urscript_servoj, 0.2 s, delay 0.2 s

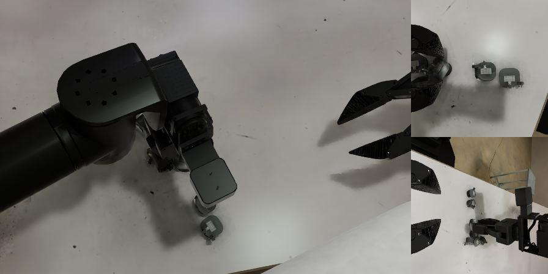R joints -25 -77 46 -107 -38 -4 61, 335 -191 148, -7 81 -58, 100 9 0, 41. L joints -62 31 -85 -96 -28 -7 -83, 379 43 23, -5 0 -100, -27 96 2, 36. Camera 149 51 827, 31 -6 -95, -19 -98 0
servoj([-0.4422, -1.3397, 0.8077, -1.8752, -0.6608, -0.0766, 1.0678]) # right
rq_move(141) # right
servoj([-1.0768, 0.5403, -1.4784, -1.6727, -0.4950, -0.1185, -1.4478]) # left
rq_move(156) # left

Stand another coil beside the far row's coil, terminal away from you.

servoj([-1.0958, 0.5564, -1.4676, -1.7119, -0.4719, -0.1067, -1.4763]) # left
rq_move(188) # left
